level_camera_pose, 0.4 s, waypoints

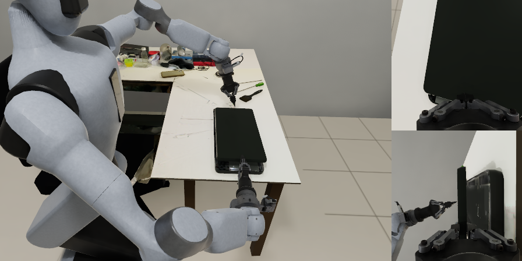R 189 718 733, 7 2 100, -1 100 -2, 12. L 202 708 1105, 30 94 -12, -94 28 -17, 0. Camera 775, 0 62 78, 100 0 0
R547680433507502600499600498012 L550677526530594488406528483000

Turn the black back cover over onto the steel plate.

R547683433507505600499600495000 L550680524530595487405527483000
